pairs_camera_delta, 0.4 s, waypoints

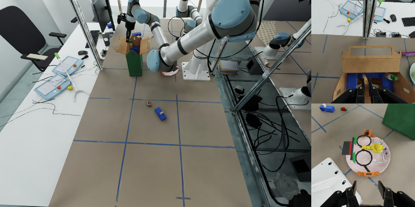R 235 -500 1403, -30 75 59, -68 -60 41, 61. L -245 -548 1175, -32 54 78, 0 -82 57, 13. Camera 996, 1 -56 -83

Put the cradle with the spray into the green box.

R: position x=+0 y=+0 z=+0 grip=-1 | L: position x=-1 y=+22 z=+30 rotation rx=-0.1 ry=+0.0 rz=-0.2 grip=-13
